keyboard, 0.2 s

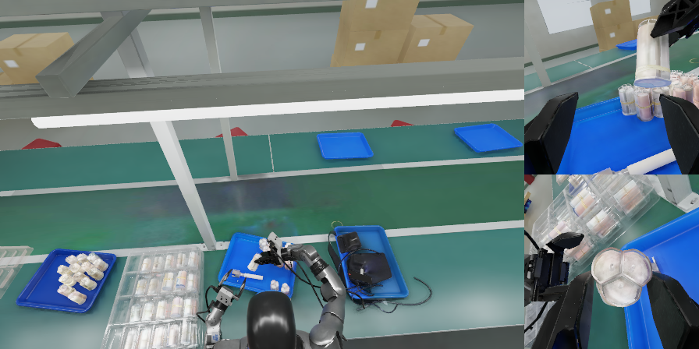R -39 937 389, -93 36 0, 23 59 77, 35. L -121 961 332, 47 -10 88, 87 21 -44, 60. Camera 1116, -2 74 67, 100 3 0

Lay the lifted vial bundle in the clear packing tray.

R> d1 x15 L> d12 f1 w2 i2 e1 l1
